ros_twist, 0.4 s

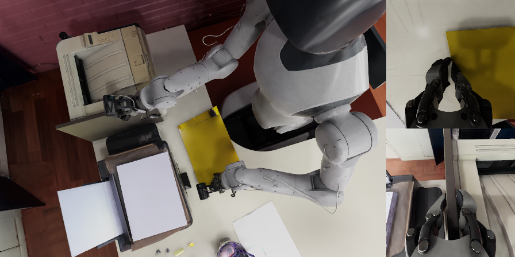R 639 -143 284, 87 -14 -48, -14 -99 4, 18. L 350 250 15, 34 2 -94, -5 -100 -4, 0. Camera 439 215 1193, -8 -21 -98, -94 35 0

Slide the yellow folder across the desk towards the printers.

right_twist: {linear: {x: 0.000, y: 0.000, z: 0.000}, angular: {x: 0.00, y: 0.00, z: 0.00}}
right_gripper: {position: 0.000}
left_twist: {linear: {x: 0.017, y: -0.057, z: -0.001}, angular: {x: -0.01, y: -0.07, z: -0.01}}
left_gripper: {position: 0.000}
